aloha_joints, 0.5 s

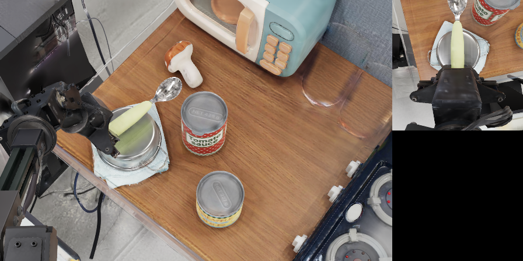R joints 43 -4 41 -23 42 67, 222 150 80, 33 -6 -94, -16 -99 0, 20. Camera 39 -178 852, 32 28 -91, 65 -76 0
[0.750, -0.063, 0.708, -0.402, 0.737, 1.175, 0.40]

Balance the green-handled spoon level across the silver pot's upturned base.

[0.794, -0.034, 0.770, -0.444, 0.671, 1.235, 0.08]
